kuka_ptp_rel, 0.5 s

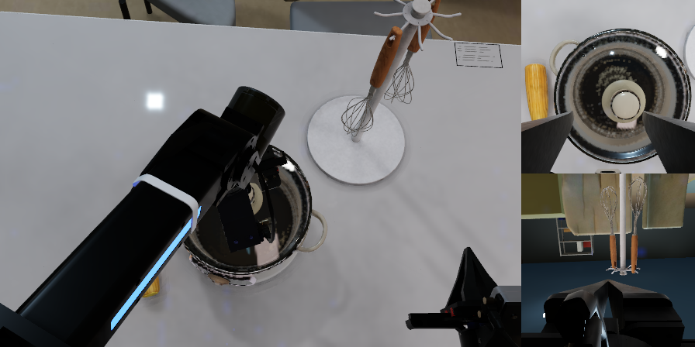R joints 0 1 2 -2 0 -1, 246 -254 337, 99 -3 -10, 3 100 4, 0. L joints -31 113 93 -57 -9 135, 383 52 260, 22 7 -97, 27 -96 -1, 70. Camera 146 7 914, 36 -1 -93, -4 -100 0

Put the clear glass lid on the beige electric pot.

L: PTP_REL {A1 9.84, A2 -5.15, A3 -2.39, A4 -1.48, A5 2.04, A6 9.60}
L: GRIP(71.0)
